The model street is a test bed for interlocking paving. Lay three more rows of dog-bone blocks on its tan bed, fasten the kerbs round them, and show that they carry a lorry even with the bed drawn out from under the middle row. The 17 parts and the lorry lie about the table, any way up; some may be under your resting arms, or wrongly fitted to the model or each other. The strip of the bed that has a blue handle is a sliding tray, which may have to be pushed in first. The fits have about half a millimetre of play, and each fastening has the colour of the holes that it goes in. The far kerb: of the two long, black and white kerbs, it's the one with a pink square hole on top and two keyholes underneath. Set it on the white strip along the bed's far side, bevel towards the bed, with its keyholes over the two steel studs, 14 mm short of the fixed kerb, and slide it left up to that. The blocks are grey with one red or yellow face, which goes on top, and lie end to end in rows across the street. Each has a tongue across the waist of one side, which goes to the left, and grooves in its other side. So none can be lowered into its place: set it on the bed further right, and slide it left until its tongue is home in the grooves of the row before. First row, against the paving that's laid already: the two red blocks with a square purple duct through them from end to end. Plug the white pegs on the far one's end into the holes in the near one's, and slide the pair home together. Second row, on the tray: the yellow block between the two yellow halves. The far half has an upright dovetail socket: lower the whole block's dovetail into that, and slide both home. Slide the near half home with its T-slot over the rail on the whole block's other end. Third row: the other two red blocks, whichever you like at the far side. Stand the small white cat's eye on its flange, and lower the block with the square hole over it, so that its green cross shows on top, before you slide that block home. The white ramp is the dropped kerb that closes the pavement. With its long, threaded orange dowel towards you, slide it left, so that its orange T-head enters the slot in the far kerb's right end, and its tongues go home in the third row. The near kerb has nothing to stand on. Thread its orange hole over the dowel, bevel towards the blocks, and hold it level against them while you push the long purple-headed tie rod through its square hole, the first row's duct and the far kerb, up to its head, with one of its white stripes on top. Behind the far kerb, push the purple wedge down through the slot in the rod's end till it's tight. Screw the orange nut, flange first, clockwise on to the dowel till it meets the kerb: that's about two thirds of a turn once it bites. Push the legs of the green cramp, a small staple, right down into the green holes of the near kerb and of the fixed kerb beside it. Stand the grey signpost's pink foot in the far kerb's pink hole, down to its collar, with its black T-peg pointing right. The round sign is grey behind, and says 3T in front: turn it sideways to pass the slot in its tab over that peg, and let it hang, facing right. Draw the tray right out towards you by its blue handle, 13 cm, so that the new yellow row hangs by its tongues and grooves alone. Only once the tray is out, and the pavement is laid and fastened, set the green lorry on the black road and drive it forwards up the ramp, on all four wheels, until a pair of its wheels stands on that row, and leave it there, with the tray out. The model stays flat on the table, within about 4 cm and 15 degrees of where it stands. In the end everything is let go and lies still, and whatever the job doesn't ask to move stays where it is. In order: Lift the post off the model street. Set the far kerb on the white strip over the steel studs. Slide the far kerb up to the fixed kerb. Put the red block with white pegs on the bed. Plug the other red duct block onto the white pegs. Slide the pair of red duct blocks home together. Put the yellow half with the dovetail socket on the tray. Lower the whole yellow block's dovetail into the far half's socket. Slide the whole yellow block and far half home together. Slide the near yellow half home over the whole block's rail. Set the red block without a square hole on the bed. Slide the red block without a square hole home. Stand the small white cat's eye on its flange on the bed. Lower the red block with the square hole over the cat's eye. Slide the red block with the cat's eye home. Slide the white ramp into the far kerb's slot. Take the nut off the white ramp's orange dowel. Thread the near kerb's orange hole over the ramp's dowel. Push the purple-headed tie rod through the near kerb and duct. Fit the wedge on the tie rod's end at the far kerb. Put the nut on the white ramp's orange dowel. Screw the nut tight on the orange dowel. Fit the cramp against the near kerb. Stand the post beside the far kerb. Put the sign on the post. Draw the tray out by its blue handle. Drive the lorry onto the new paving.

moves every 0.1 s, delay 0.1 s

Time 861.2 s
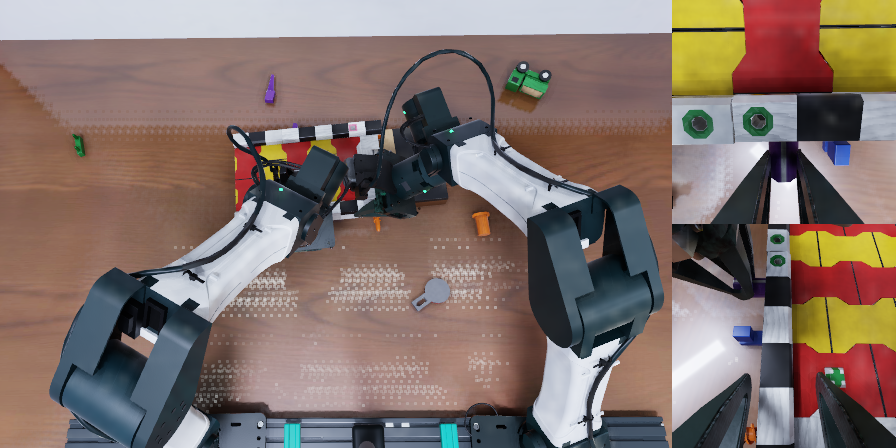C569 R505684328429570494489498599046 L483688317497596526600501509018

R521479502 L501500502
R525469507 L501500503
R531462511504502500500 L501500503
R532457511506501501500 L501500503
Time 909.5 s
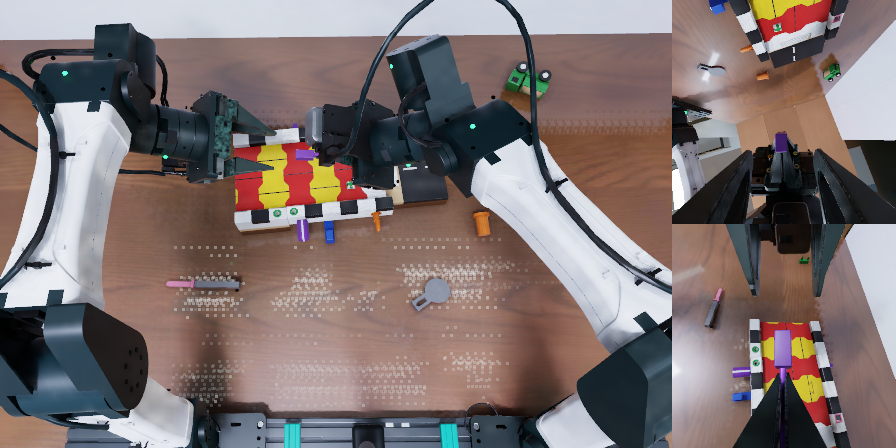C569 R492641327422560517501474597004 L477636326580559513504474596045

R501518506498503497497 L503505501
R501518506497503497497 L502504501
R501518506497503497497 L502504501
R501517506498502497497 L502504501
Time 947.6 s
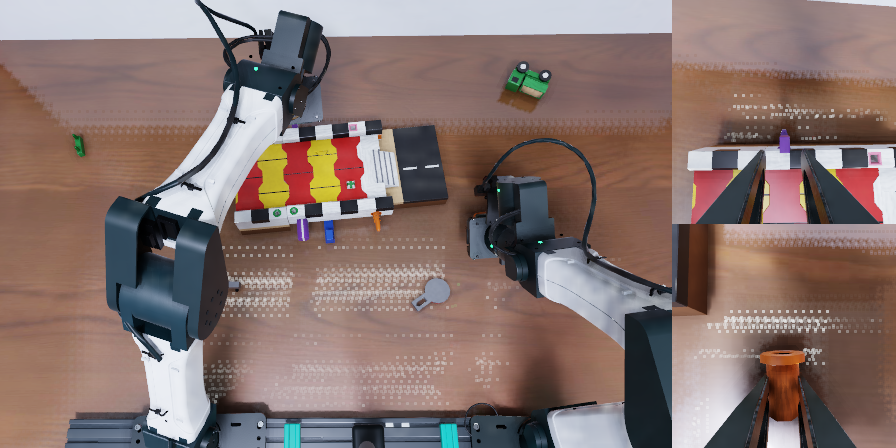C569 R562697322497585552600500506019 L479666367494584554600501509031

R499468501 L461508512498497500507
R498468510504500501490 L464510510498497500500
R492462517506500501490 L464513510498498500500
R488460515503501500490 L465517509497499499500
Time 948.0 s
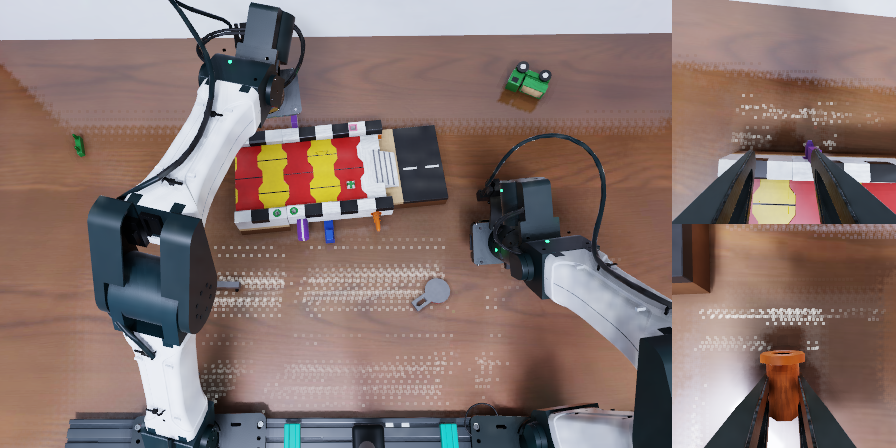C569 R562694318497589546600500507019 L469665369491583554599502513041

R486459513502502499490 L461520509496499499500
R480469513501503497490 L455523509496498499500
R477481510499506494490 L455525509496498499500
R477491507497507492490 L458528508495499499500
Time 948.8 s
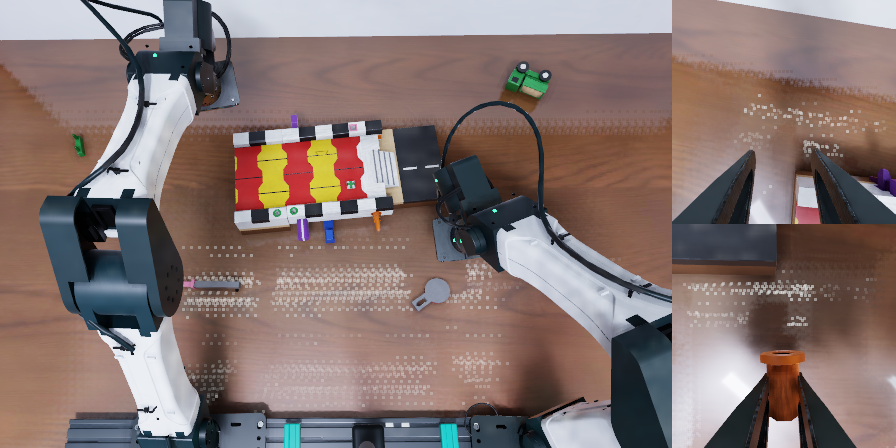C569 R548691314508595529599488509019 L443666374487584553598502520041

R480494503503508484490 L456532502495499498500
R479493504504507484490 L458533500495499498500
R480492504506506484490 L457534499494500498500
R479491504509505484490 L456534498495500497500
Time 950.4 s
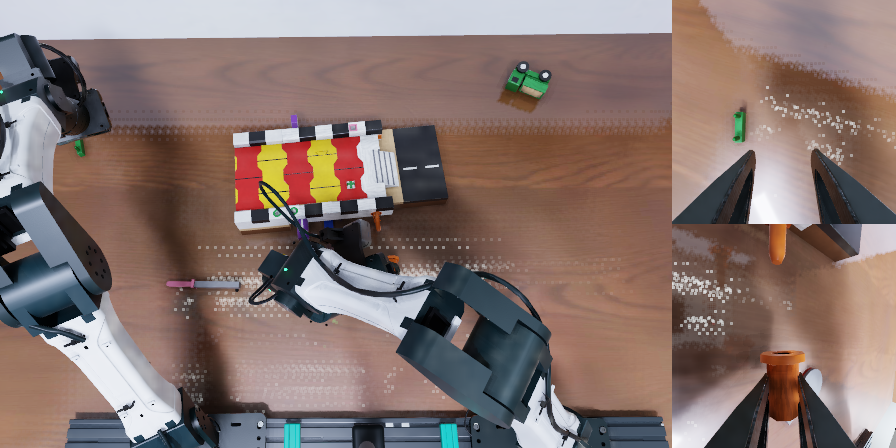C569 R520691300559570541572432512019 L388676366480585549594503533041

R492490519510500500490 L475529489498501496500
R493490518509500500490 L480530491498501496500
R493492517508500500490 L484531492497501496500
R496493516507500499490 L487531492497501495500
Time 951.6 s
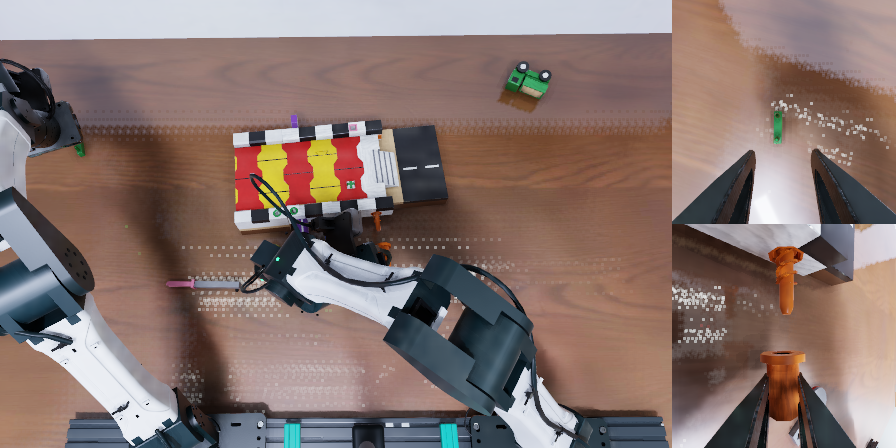C569 R518691306559567544572431508019 L377677362479584549594503534041

R496492512506499499490 L497528496497500495500
R496492512506499499490 L497528496497500495500
R496493512505499499490 L497528496497500495500
R496493512505499499490 L497528496497500495500
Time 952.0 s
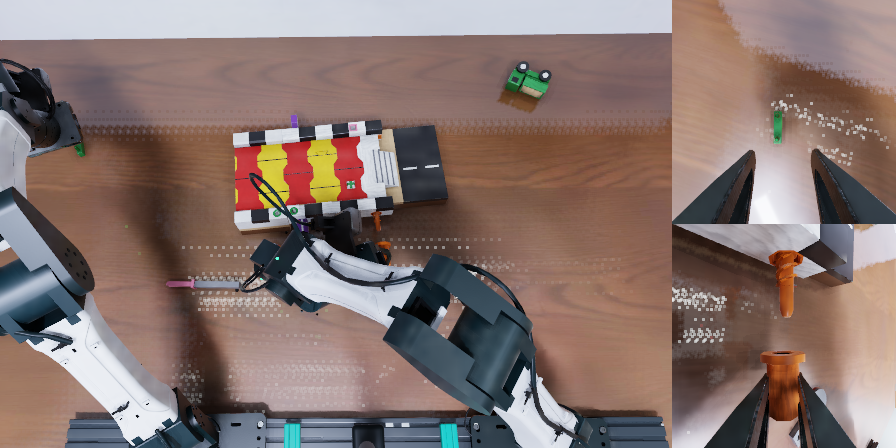C569 R518691307559567545572431508019 L377677362480585549594503534041

R496493511505499499490 L498523496497500496500
R496492511505499499490 L499513497
R496492511505499499490 L500504500
R496493511505499499490
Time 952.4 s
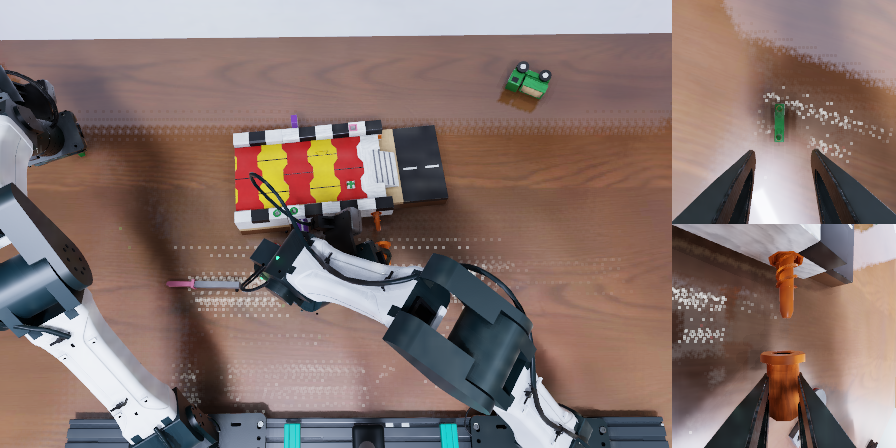C569 R518691307559567545572431508019 L376683361482587547594501534041

R496493511506499499490
R496493511506499499490
R496493511506499499490
R496493511505499499490
R496493511505499499490
R496490513507499499490
R494487517509499499490
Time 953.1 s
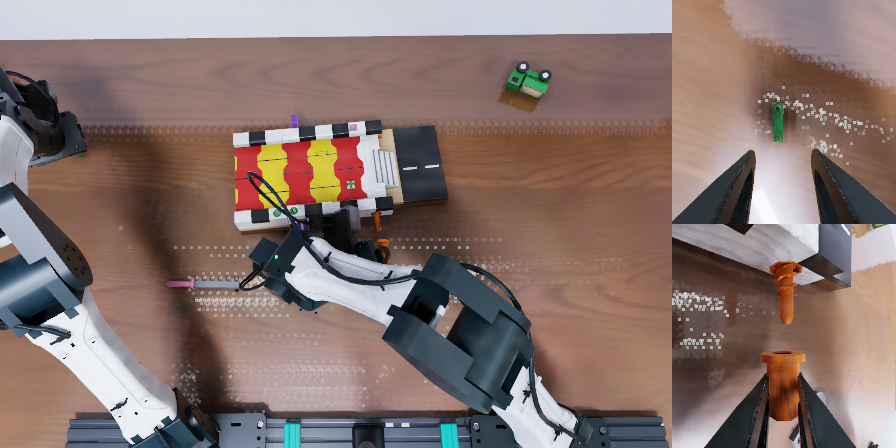C569 R518690308559566546572431508019 L376684361483587547594500534041

R495488515508499499490
R497490512506499499490
R499493508505499499490
R499494507504499499490
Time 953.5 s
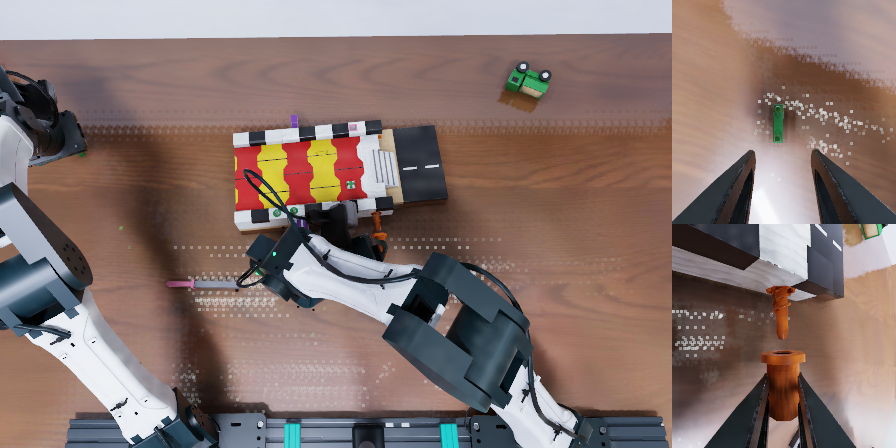C569 R517689310559564549571430506019 L376684361483587547594500534041

R499496504503500499490
R500498502501500500490
R500499499
R500501497499500500490
R501501496
R501501497
R502501498
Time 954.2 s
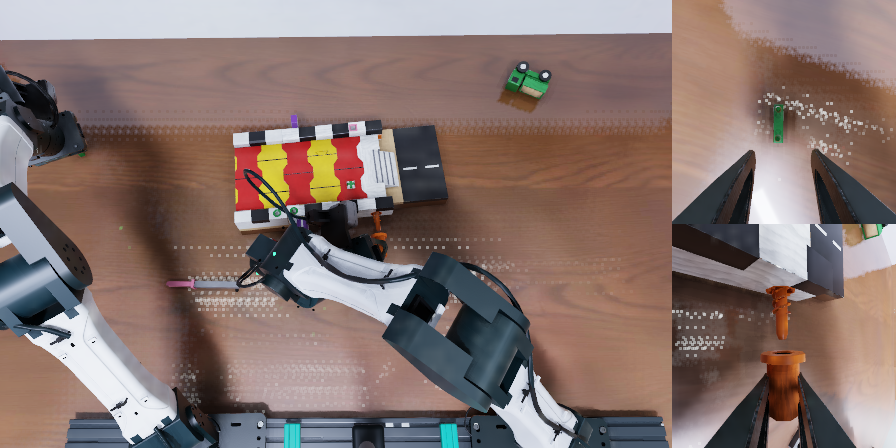C569 R517689310559564549571430506019 L376684361483587547594500534041

R502500498
R501500498
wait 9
R501499503
R501499507
R500499509
R499500511
R498500513
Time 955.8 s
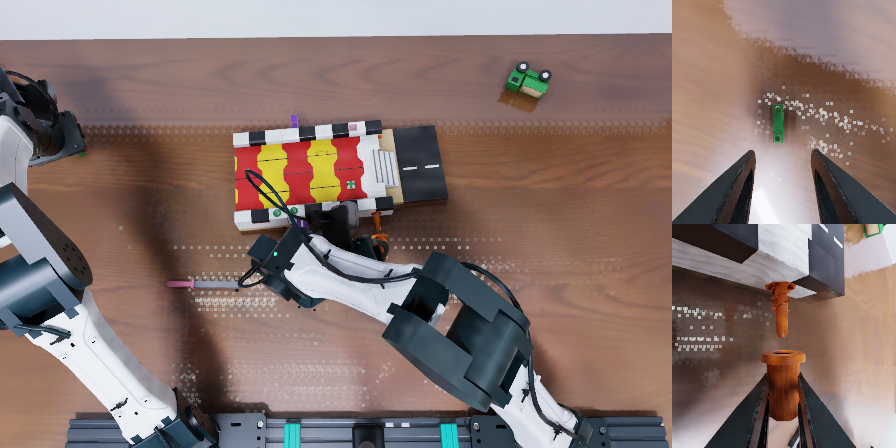C569 R517689310559564548571430506019 L376684361483587547594500534041

R496500514
R494500515
R494499516
R495499514
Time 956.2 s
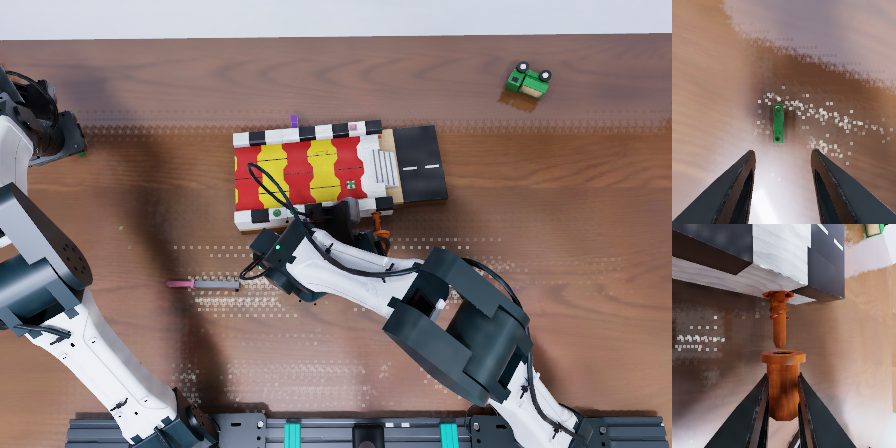C569 R518690312560565547571430507019 L376684361483587547594500534041

R495498512
R495499510
R495499509
R495499509
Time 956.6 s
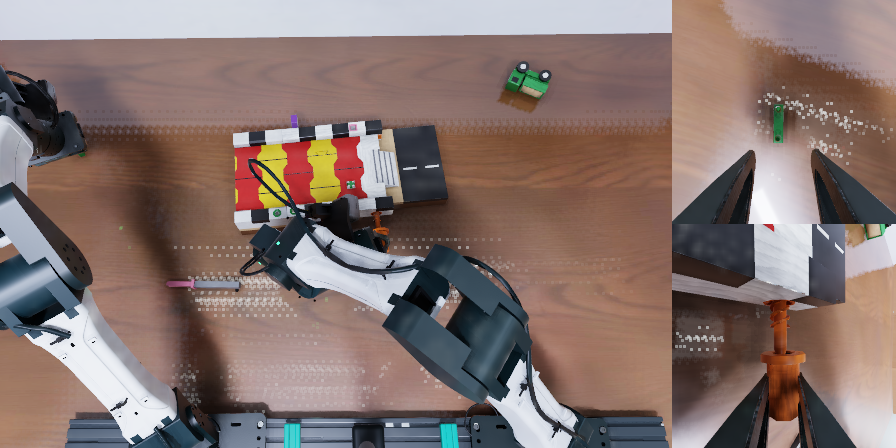C569 R518690313560565547571430507019 L376684361483587547594500534041

R495498509
R495498509
R495498509
R495499509
R495499509
R495498509
R496498509
R495499509
R495499509
R495499509
R495498509
R495498509
R495498509
R495499509
R495499509
R495498509
R495498509
R495498509
R495499509
R495499509
R497499507
R498498507
R498498507
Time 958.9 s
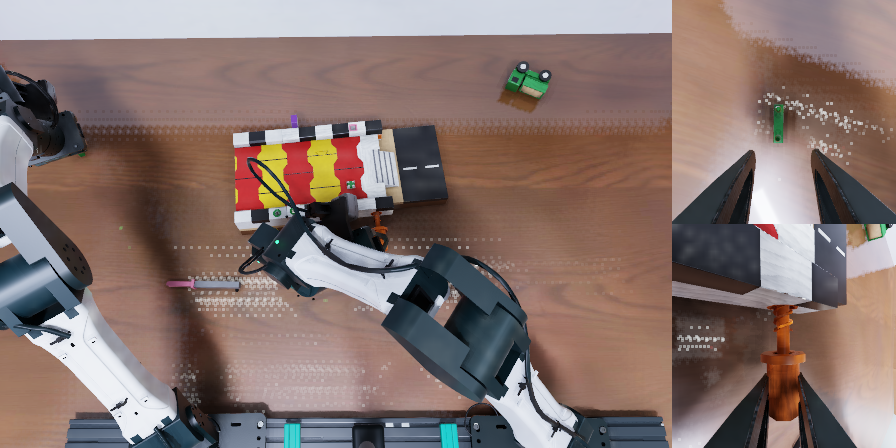C569 R517690313559565547571430507020 L376684361483587547594500534041

R499498505
R498499504
R498498504
R498498507
R498498509
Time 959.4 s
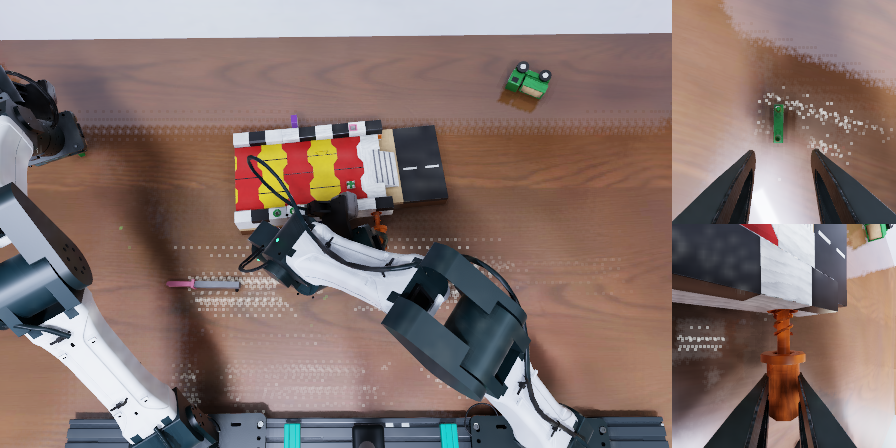C569 R517690314559565547571430507020 L376684361483587547594500534041

R498498510
R498498511
R498498511
R498498511
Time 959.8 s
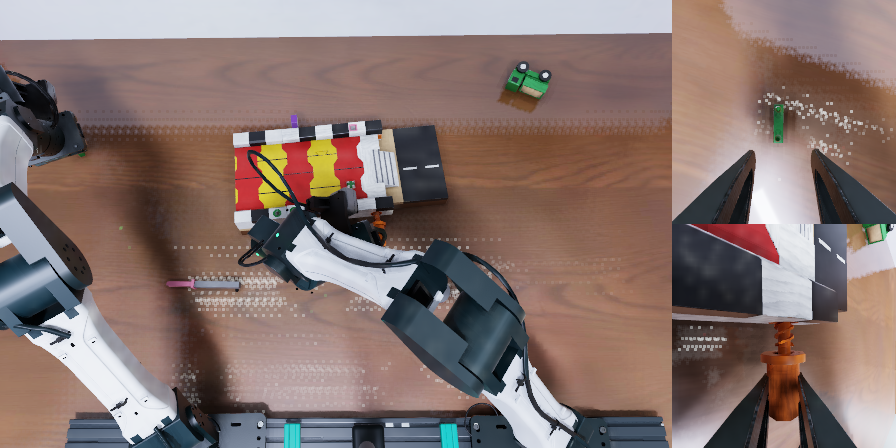C569 R516690316559565547572430506020 L376684361483587547594500534041

R499498509
R499498507
R499498506
R499498506
R499498506
R499498506
R499498506
R499498506
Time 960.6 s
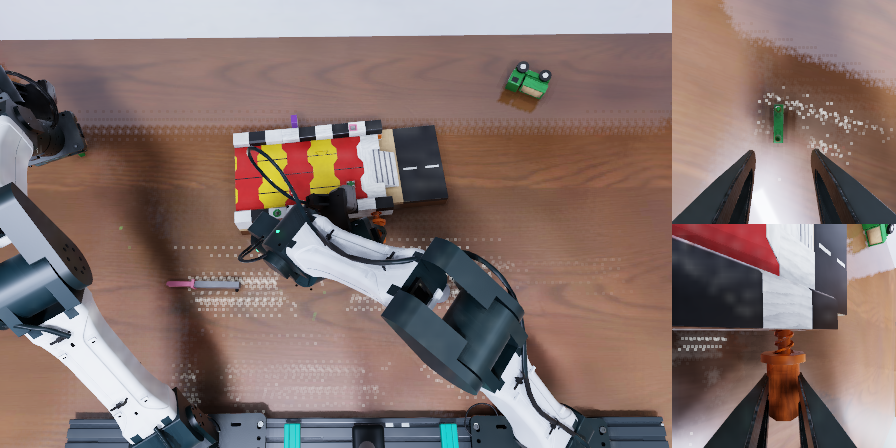C569 R516690317559565547571430507020 L376684361483587547594500534041

R499498506
R499499505
R500499503
hold
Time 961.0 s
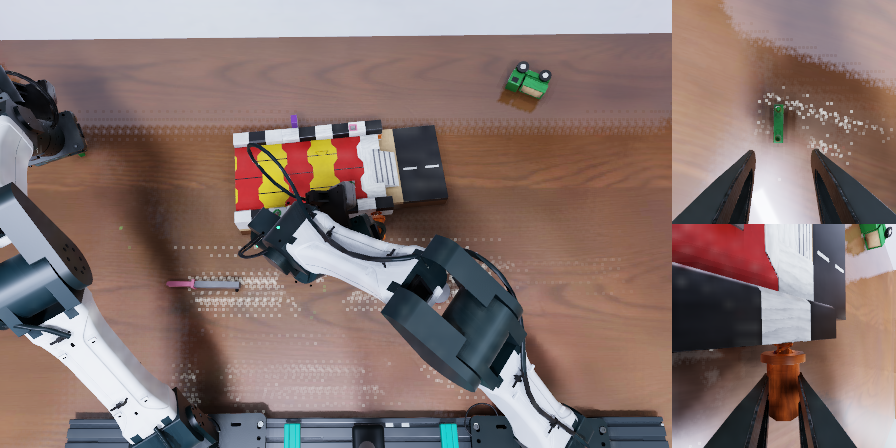C569 R516689318559565548571430507020 L376684361483587547594500534041

hold
R499499500500500507509
R498500501499500514500
R498500501499501520500
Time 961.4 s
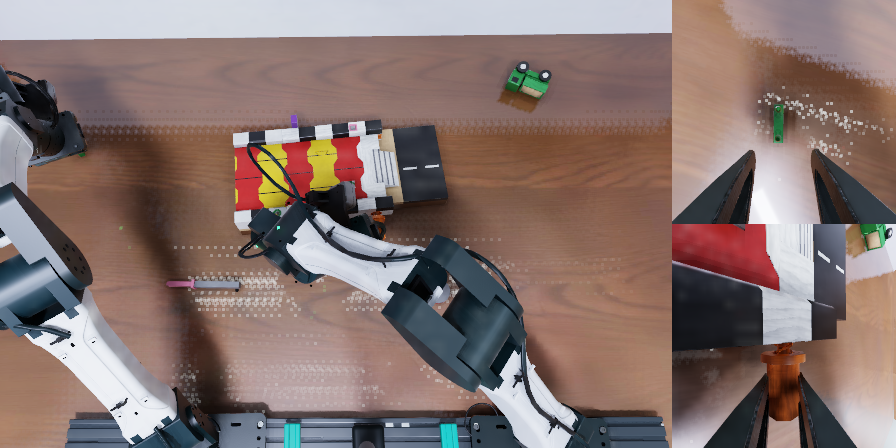C569 R516689318558565549572431507020 L376684361483587547594500534041

R498499500497501524500
R498499498495501525500
R498499496494500525500
R497499495495500525500
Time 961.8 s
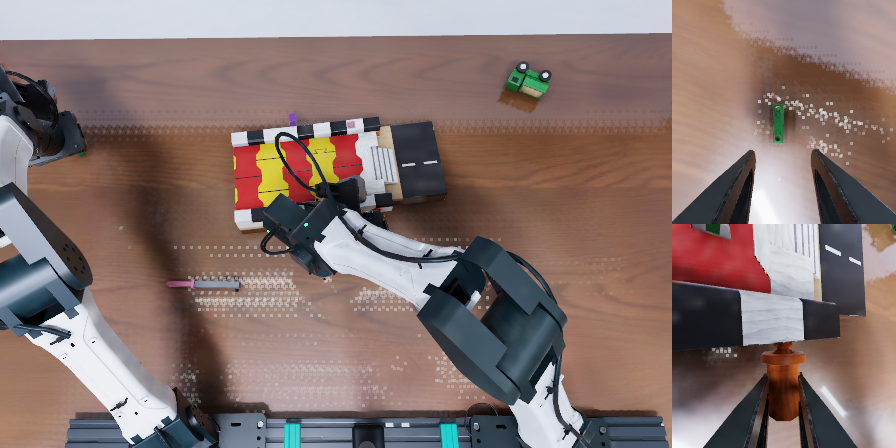C569 R516690320543576549585448506020 L376684361483587547594500534041

R497499495495499525500
R497499495495499526500
R497499495495499526500
R497499495495499526500
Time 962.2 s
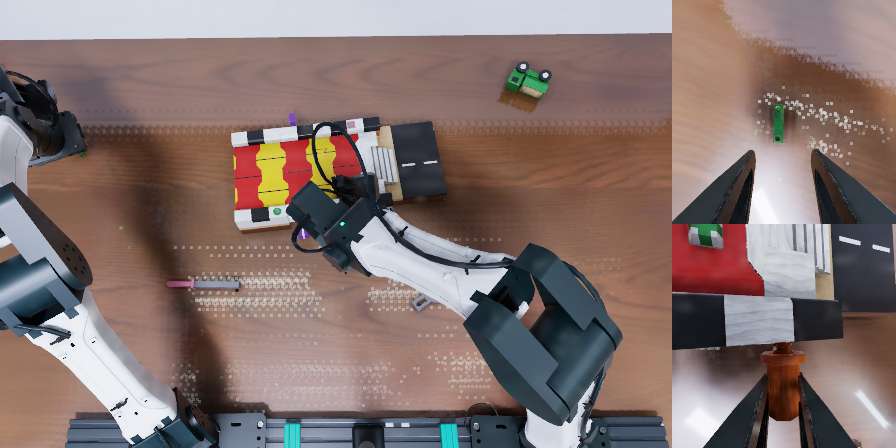C569 R515690320524585547595469507020 L376684361483587547594500534041

R497499495495499525500
R497499495495499525500
R497499495495499526500
R496499494495499526500
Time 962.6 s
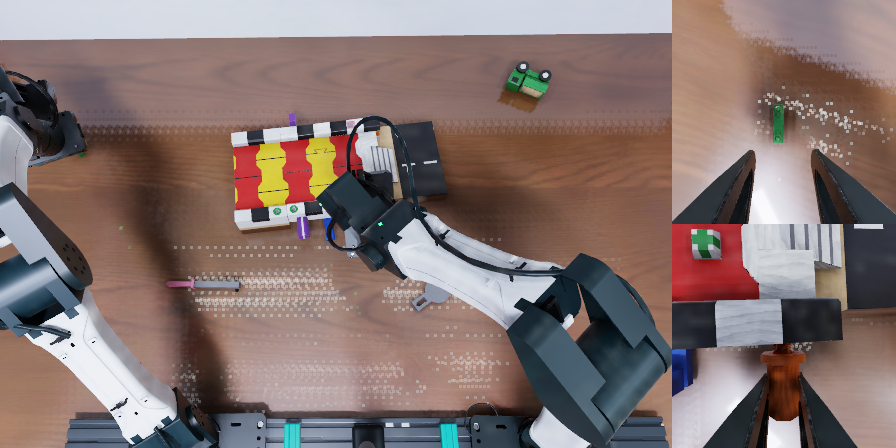C569 R515690320503589545599493507020 L376684361483587547594500534041

R496499494495498526500
R496499494495498525500
R496499494495499525500
R496499493496499525500
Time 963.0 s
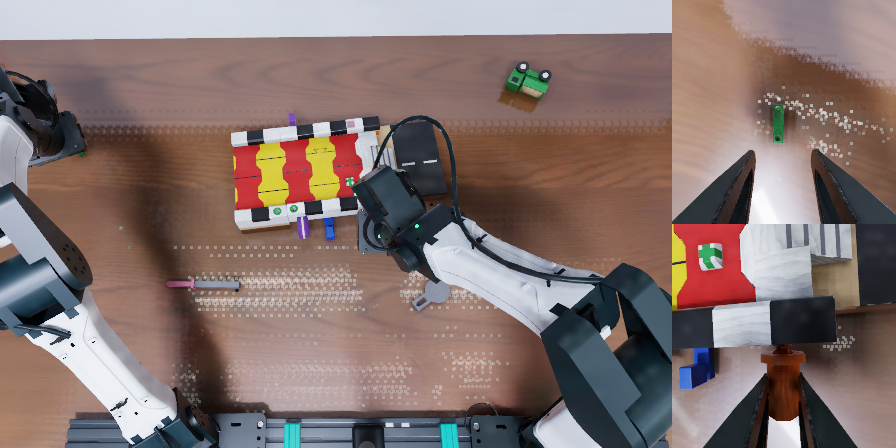C569 R514690320481588543598517507020 L376684361483587547594500534041

R496499493496499526500
R496498492495498526500
R496498491494499526500
R496498491494499525500
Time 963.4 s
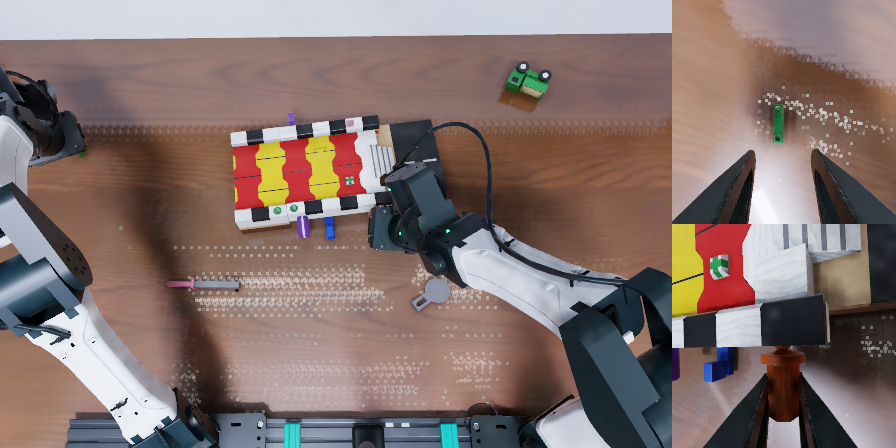C569 R514690321460582542591541508020 L376684361483587547594500534041

R496498490494499525500
R496498490494499525500
R496498490494499525500
R496498490494499525500
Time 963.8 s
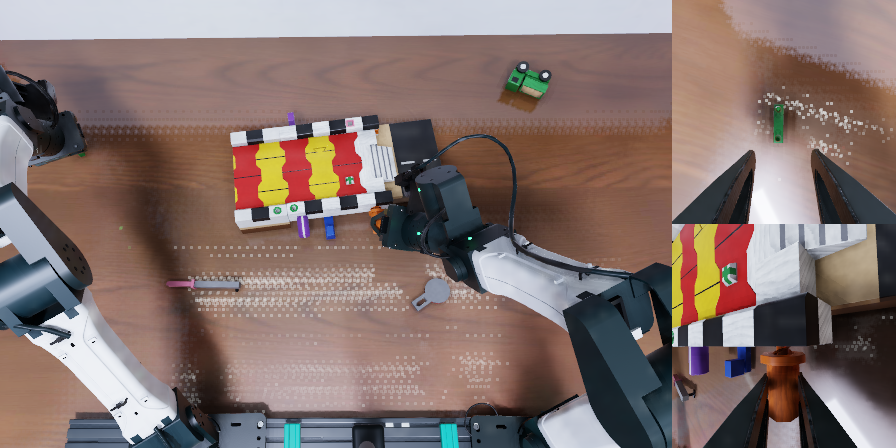C569 R513690321441570540578562508020 L376684361483587547594500534041

R496498490493498524500
R497498490493498524500
R497498490493498524500
R497498489493498524500
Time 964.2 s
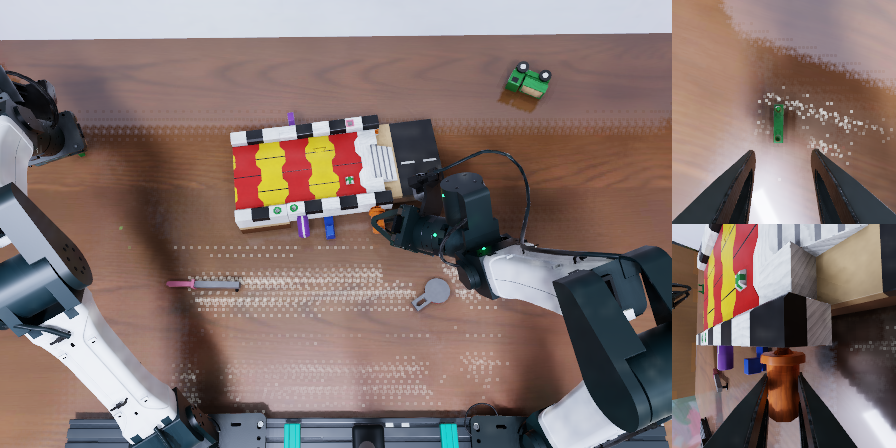C569 R513690321425554539561579508020 L376684361483587547594500534041

R497498489492498523500
R497499489492498516500
R497499489492498509500
R497499490494499505500
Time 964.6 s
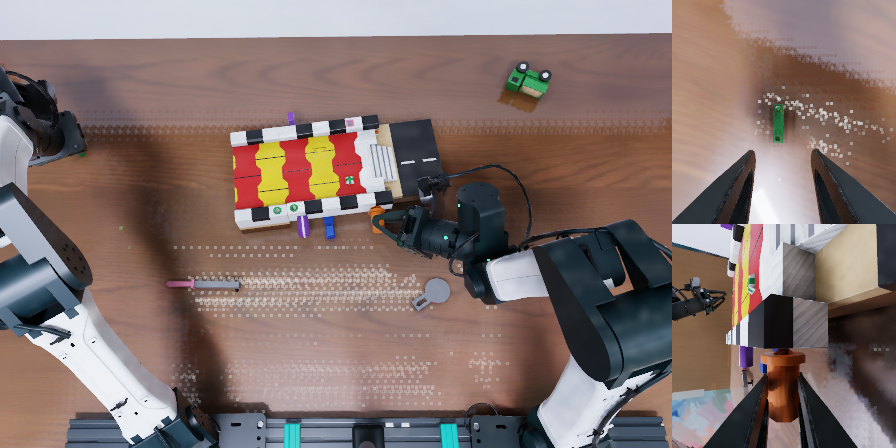C569 R513689321416538538544590506020 L376684361483587547594500534041

R497499490495498504500
R498499490496498503500
R498499490496498502500
R498499490497498502500
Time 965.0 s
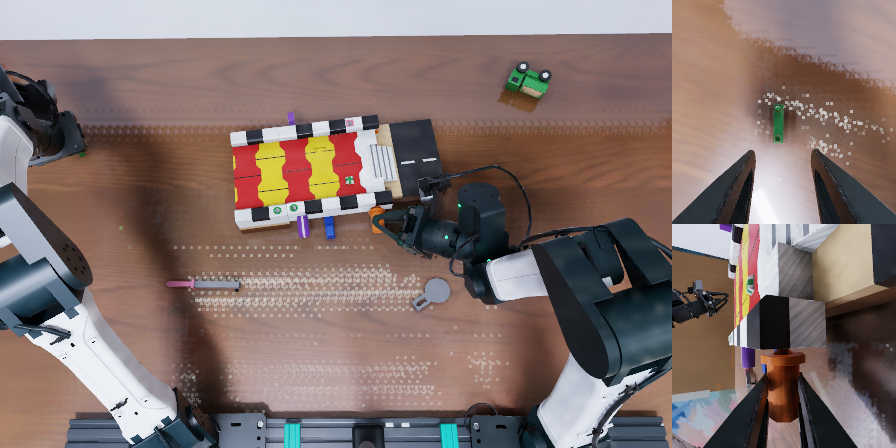C569 R513689321416538538542591504020 L376684361483587547594500534041

R498499490497498502500
R498499490497498502500
R498499490497498502500
R498499490497498502500
R498499490497498502500
R498499490497498502500
R498499491497498502527
R499500493498498501527
R499500494499498501513
R499499494
